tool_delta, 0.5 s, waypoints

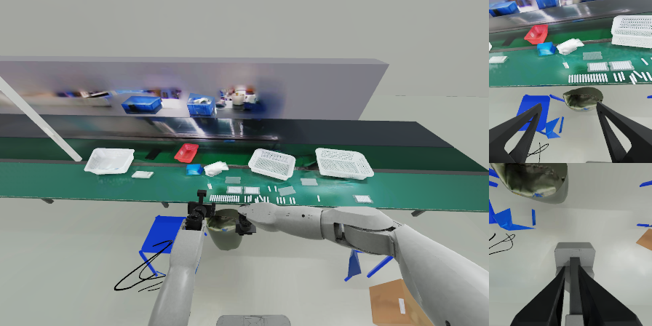R 6 860 334, 0 100 0, 100 0 0, 20. L -221 751 447, -7 61 79, 99 12 -1, 90. Base. Camera 1002, 0 70 71, 100 0 0

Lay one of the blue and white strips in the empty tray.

R500500500500500500501 L500500500500500500499 B525498500
